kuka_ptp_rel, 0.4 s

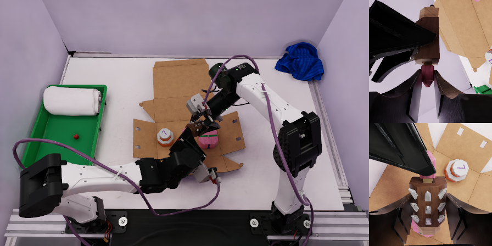R joints 30 109 100 -77 -53 -95, 269 -23 178, -37 72 -58, 84 53 13, 46. L joints -75 79 46 3 -42 88, 238 5 193, 82 -42 -39, -17 48 -86, 17. Camera -178 9 943, 52 1 -85, 1 -100 0

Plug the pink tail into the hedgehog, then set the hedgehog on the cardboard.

R: PTP_REL {A1 -0.09, A2 0.04, A3 0.16, A4 -0.14, A5 -0.75, A6 -0.09}
R: GRIP(1.6)
L: PTP_REL {A1 0.64, A2 2.63, A3 0.89, A4 2.00, A5 0.55, A6 0.44}
L: GRIP(0.0)
